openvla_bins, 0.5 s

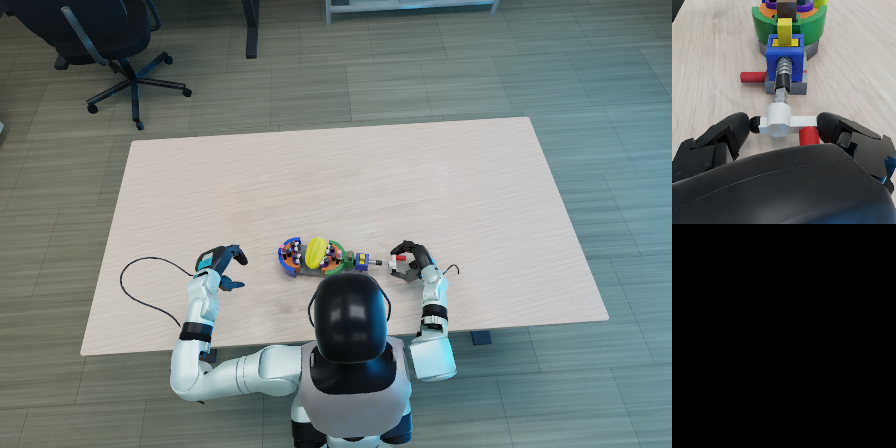R 171 115 1133, -86 21 46, 6 -86 50, 54, tips -14 49 128, -14 113 126, -47 42 56. L -244 127 995, 51 41 75, 2 -88 47, 47, tips 13 52 127, 14 107 131, 46 40 54. Camera 1105, -2 -47 -88

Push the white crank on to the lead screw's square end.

128 127 128 151 130 126 107 128 128 128 128 128 128 128 128 128 128 128 128 128 128 128 144 128 128 128 128 128 128 128 128 128
